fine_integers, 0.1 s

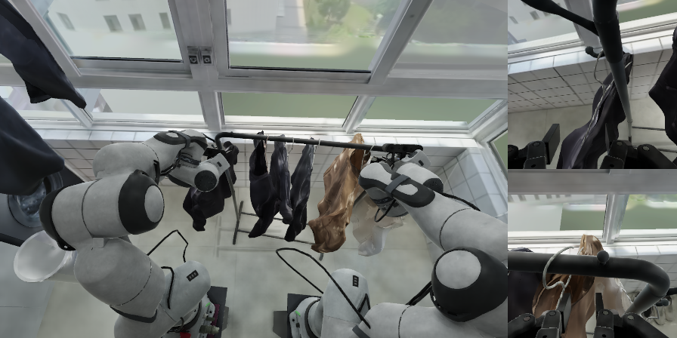R 584 -456 1315, 71 0 -71, 3 -100 3, 30. L 548 249 1190, 58 18 -80, 3 -98 -19, 53. Camera -2 21 2218, 48 2 -88, 9 -100 2
58418,-45564,131513,28875,596,11946,3006,54821,24924,119022,-28051,386,-8963,5276

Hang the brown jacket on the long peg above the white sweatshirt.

58066,-42785,130859,29156,192,11770,2936,53846,24741,119347,-28165,344,-8777,5275
